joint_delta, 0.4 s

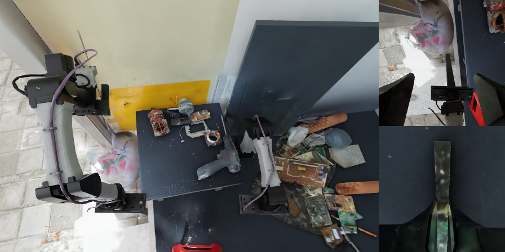R joints 7 169 63 35 17 71, 335 -291 26, 34 -26 -90, -89 -41 -21, 17. L joints 12 85 110 -88 4 9, 269 358 654, 46 2 -89, 2 -100 -1, 87. Camera -92 32 1255, 46 -1 -89, 1 -100 2

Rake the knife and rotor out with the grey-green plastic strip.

R517507497564462358483
